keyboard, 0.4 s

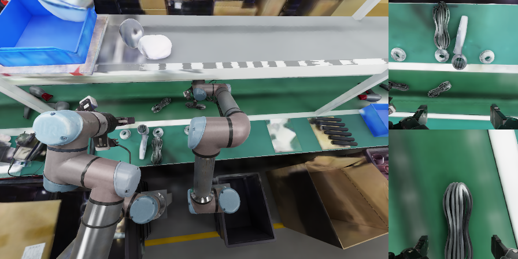R 63 915 638, -1 100 0, -17 0 -99, 87. L -291 552 273, -3 87 50, -99 3 -10, 87. Camera 988, 5 92 40, 100 -6 0

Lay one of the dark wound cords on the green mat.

R> a1 f16 w1
